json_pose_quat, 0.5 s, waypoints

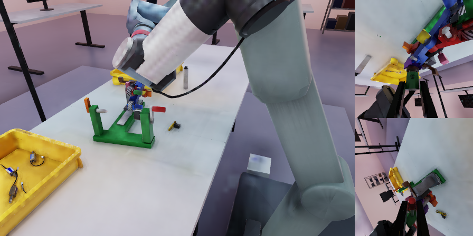R 444 -150 185, 30 69 -66, -47 -49 -73, 13. L 396 -97 198, 37 -31 -88, 66 75 2, 26. Camera -87 676 538, 33 -77 -54, -92 -39 -1
{"right": {"position": [0.444, -0.150, 0.185], "rotation": [0.413, -0.862, 0.291, -0.037], "gripper": 0.013}, "left": {"position": [0.396, -0.097, 0.198], "rotation": [0.237, 0.345, 0.905, -0.079], "gripper": 0.026}}

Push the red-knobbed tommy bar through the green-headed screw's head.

{"right": {"position": [0.431, -0.136, 0.184], "rotation": [0.417, -0.864, 0.283, -0.019], "gripper": 0.000}, "left": {"rotation": [0.238, 0.345, 0.904, -0.079], "gripper": 0.000}}
